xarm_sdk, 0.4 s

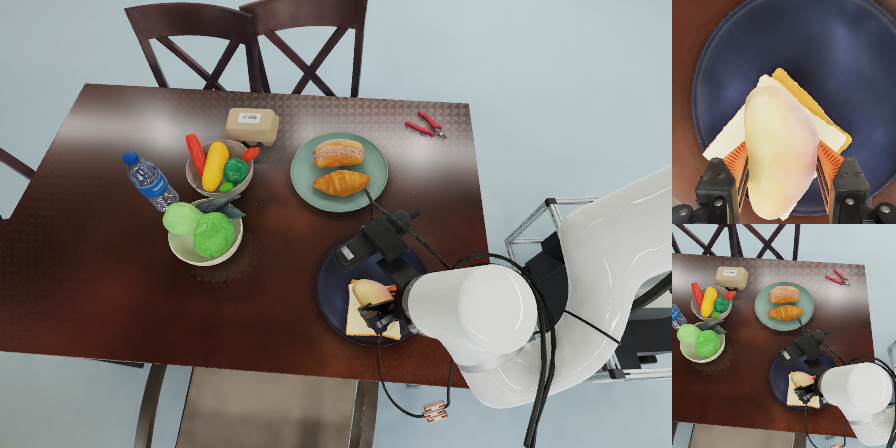R 754 115 80, 16 -26 -95, -84 -53 0, 55. Camera 851 297 797, -2 -45 -89, -100 5 0
arm.set_servo_cartesian([754.3, 115.2, 79.9, 180.0, -17.8, -57.7])
arm.set_gripper_position(325)

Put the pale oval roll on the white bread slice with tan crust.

arm.set_servo_cartesian([758.0, 123.0, 74.2, 180.1, -17.9, -57.7])
arm.set_gripper_position(127)
